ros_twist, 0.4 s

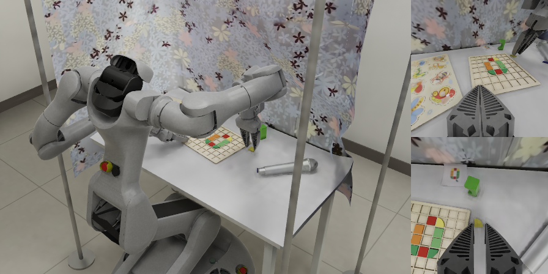R 580 -64 30, 21 0 -98, 3 -100 0, 31. L 451 194 19, 75 -25 -61, -32 -95 0, 0. Camera -855 -990 1234, 64 52 -56, 63 -77 0

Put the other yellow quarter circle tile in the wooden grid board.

right_twist: {linear: {x: 0.004, y: 0.001, z: -0.022}, angular: {x: 0.00, y: 0.00, z: 0.00}}
right_gripper: {position: 0.033}
left_twist: {linear: {x: -0.004, y: 0.000, z: -0.005}, angular: {x: -0.01, y: 0.02, z: 0.00}}
left_gripper: {position: 0.000}
